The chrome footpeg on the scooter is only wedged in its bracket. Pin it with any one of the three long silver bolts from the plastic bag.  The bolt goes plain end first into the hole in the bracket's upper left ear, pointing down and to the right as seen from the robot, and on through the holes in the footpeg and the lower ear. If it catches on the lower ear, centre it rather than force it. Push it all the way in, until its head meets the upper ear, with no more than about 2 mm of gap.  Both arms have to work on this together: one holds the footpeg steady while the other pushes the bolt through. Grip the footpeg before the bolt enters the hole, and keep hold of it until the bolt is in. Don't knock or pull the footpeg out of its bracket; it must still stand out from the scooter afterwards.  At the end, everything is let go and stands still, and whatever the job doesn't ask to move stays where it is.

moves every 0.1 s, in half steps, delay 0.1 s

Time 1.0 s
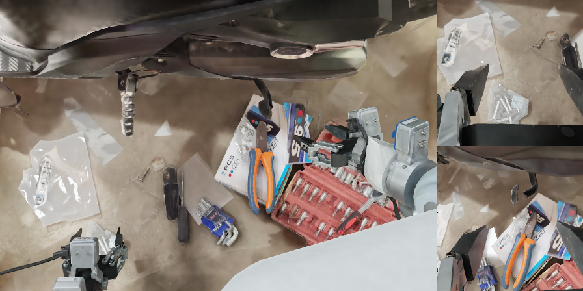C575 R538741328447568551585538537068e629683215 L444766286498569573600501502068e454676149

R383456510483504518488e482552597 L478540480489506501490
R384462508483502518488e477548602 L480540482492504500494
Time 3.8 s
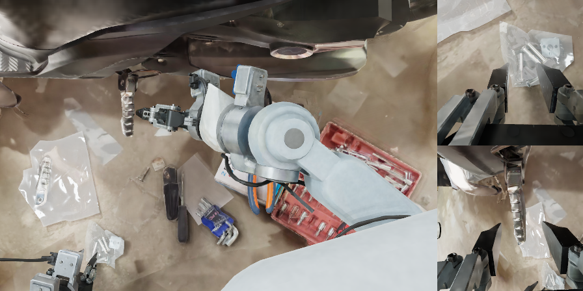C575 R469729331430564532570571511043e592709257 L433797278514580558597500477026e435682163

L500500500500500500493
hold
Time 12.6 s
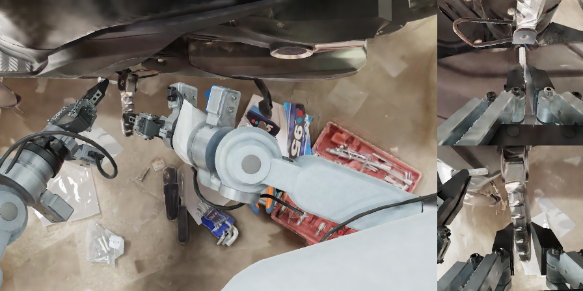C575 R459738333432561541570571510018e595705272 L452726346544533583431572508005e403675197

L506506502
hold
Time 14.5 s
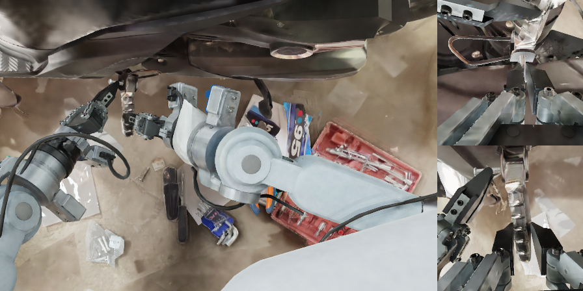C575 R459738333432561541570571510018e595705272 L456730347544533583431572508005e405678199

L504506501
hold
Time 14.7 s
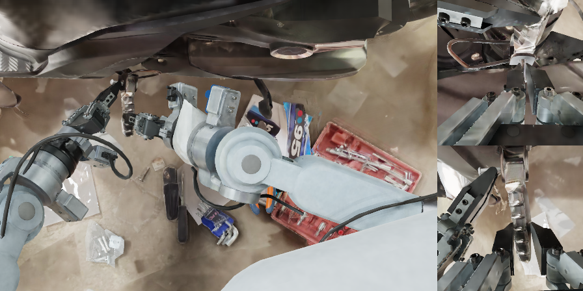C575 R459738333432561541570571510018e595705272 L457731347544533583431572508005e405679199

hold
hold
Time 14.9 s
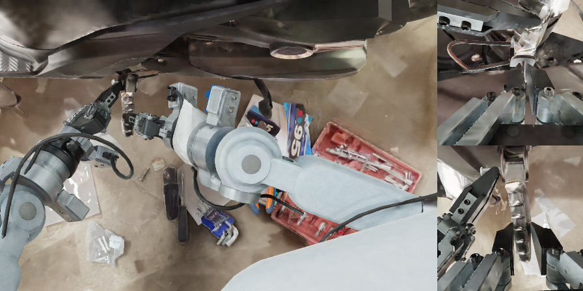C575 R459738333432561541570571510018e595705272 L457731347544533583431572508005e405679199

L498500499500500500522
L499500498500500500522
L499500498500500500518
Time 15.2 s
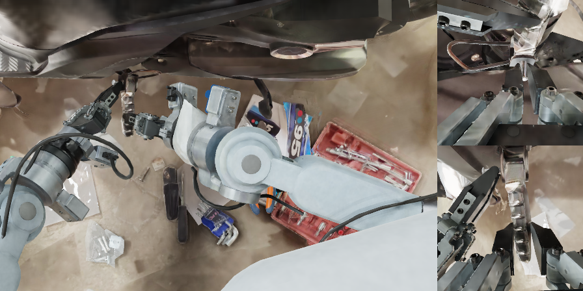C575 R459738333432561541570571510018e595705272 L457731347544533583431572508015e405679199

L499500498500500500505
L496496499
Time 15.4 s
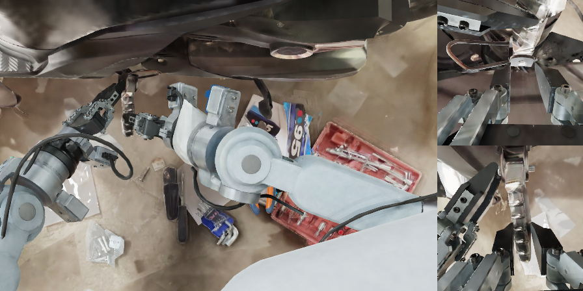C575 R459738333432561541570571510018e595705272 L457731347544533583431572508025e405679199

L492494500
L496494501
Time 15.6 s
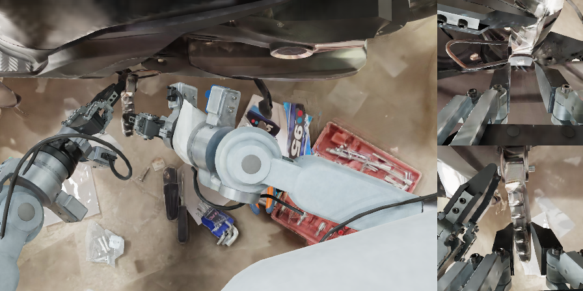C575 R459738333432561541570571510018e595705272 L456731347544533583431572508026e405678199

hold
hold
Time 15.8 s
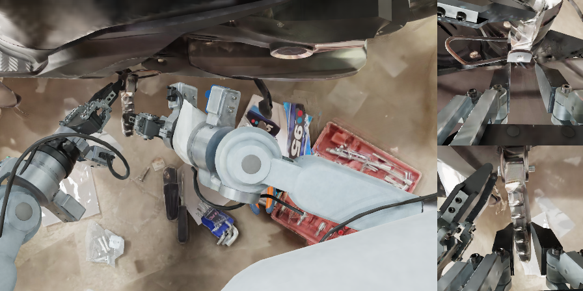C575 R459738333432561541570571510018e595705272 L455730347544533583431571508026e405678199

hold
L504498499500500500475
L504498499500500500475
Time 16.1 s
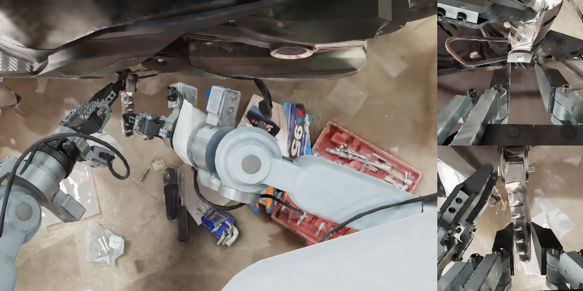C575 R459738333432561541570571510018e595705272 L455730347544533583431571508021e405678199

L504500499500500500484
L504502501
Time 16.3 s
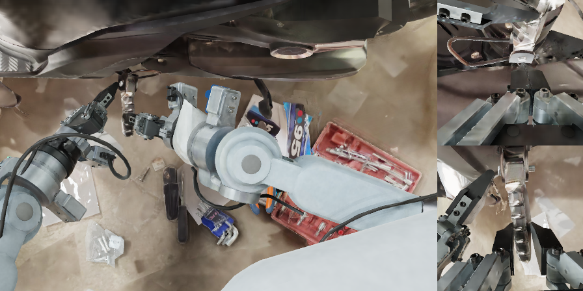C575 R459738333432561541570571510018e595705272 L456730347544533583431571508000e405678199

L506504502
L506506502
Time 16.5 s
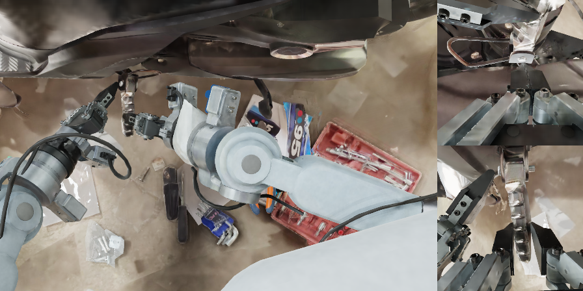C575 R459738333432561541570571510018e595705272 L456730347544533583431571508000e405678199

L506506500
L506508502
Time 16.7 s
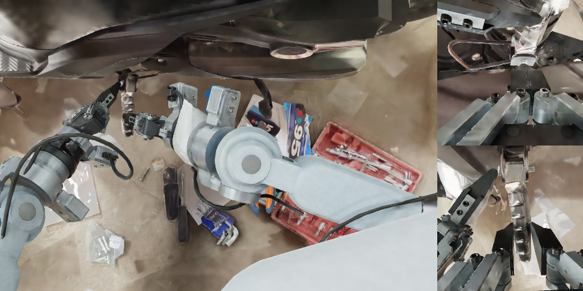C575 R459738333432561541570571510018e595705272 L457731347544533583431572508000e405679199

L506508502
L508510500
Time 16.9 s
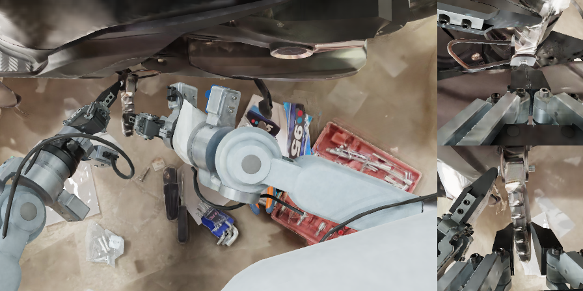C575 R459738333432561541570571510018e595705272 L457731348544533584430571508000e406679199

L500500500
L500500500500500500500
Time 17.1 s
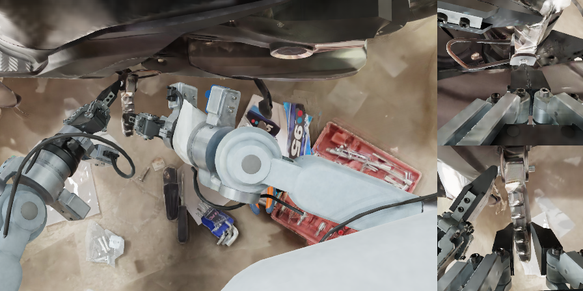C575 R459738333432561541570571510018e595705272 L457731348544533584430571508000e406679199

hold
hold
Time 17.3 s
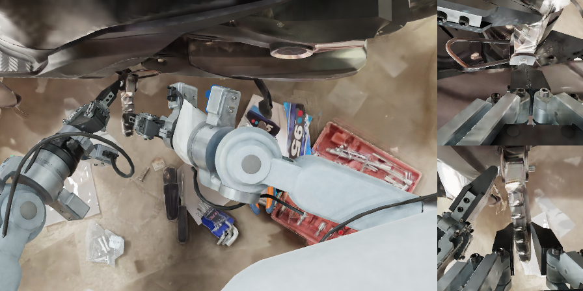C575 R459738333432561541570571510018e595705272 L457730348544533584430571508000e406679199

hold
hold
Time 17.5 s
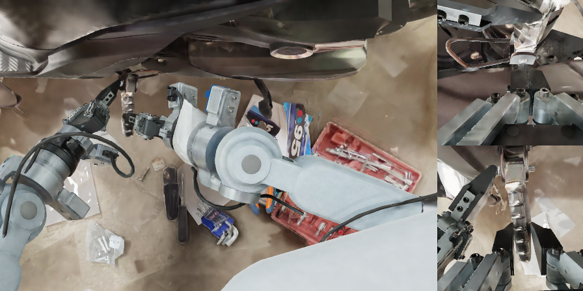C575 R459738333432561541570571510018e595705272 L457730348543533584430571508000e406679199

R500500500500500500540 L495496497
R500500500500500500540 L489490495
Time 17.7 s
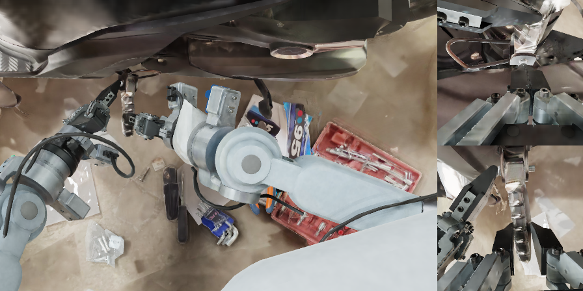C575 R459738333432561541570571510022e595705272 L457731348544533584430571508000e406679199

R500504500500500500534 L478480488500500500540
R501506502500500500514 L474474483500500500540
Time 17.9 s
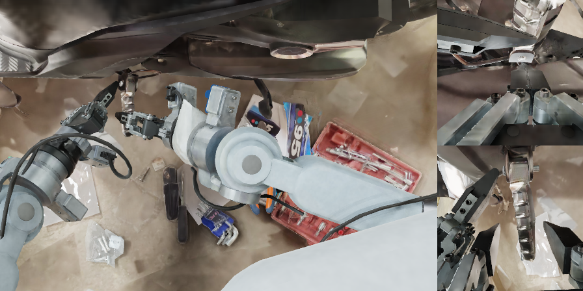C575 R459737333432560541569571511051e595705272 L455730347544533584430571508004e405678198

R503506503 L472482472500500500537
R504508501 L476488465500500500518
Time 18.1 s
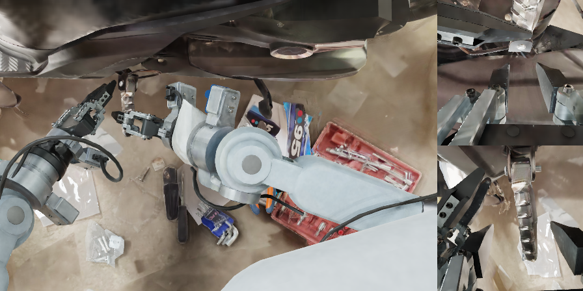C575 R458737333431560541569572511059e595705272 L452727345543533584431571508033e403675196

R514500495 L475494460500500500506
R523490490e522492502 L477492463
